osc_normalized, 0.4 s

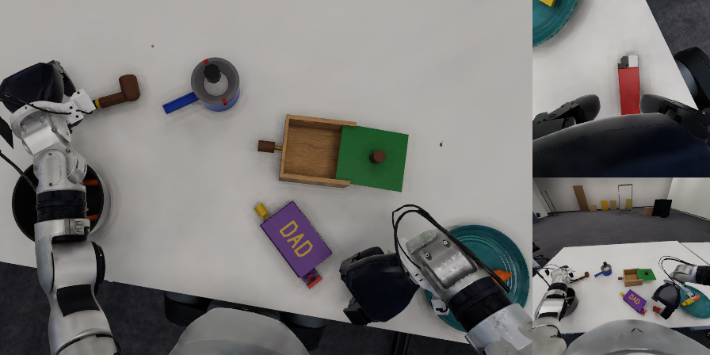R 174 -162 51, -3 -11 -99, -89 46 -2, 38, tips -20 56 120, -21 109 120, -53 46 56. L 355 380 38, 4 -10 -99, 88 47 -1, 32, tips 8 63 124, 14 111 122, 51 52 62. Camera 234 20 751, 10 2 -99, 22 -98 0

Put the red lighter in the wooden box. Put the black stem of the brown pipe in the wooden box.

[-0.029, -0.003, -0.064, -0.001, 0.002, 0.080, 0.06, 0.000, 0.000, 0.000, 0.000, 0.000, 0.000, 0.000, 0.000, 0.000, 0.000, 0.000, 0.000, 0.000, 0.000, 0.000, 0.18, 0.000, 0.000, 0.000, 0.000, 0.000, 0.000, 0.000, 0.000, 0.000]
